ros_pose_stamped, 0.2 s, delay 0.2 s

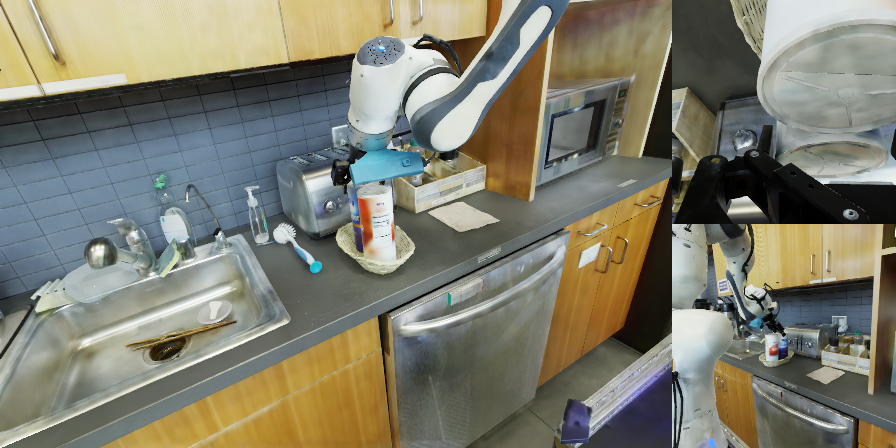R 608 245 175, 56 -16 -81, 28 96 1, 87. Camera -36 613 435, 83 -37 -42, -46 -88 -14
pose: {position: {x: 0.6079, y: 0.2447, z: 0.1748}, orientation: {x: 0.137, y: 0.943, z: -0.039, w: 0.302}}
gripper: {position: 0.0868}

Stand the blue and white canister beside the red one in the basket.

pose: {position: {x: 0.5540, y: 0.2581, z: 0.2425}, orientation: {x: 0.125, y: 0.946, z: -0.041, w: 0.297}}
